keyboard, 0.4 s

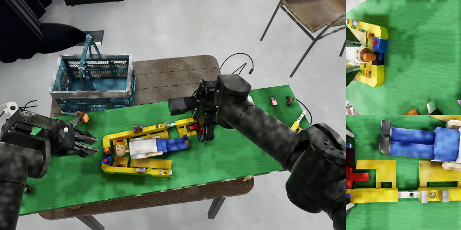R 90 787 459, -17 99 -4, -24 0 97, 88. L -239 711 358, 62 77 16, -25 0 97, 27. Camera 937, 0 84 55, 100 0 0

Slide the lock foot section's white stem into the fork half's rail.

R> a15 s3 x41
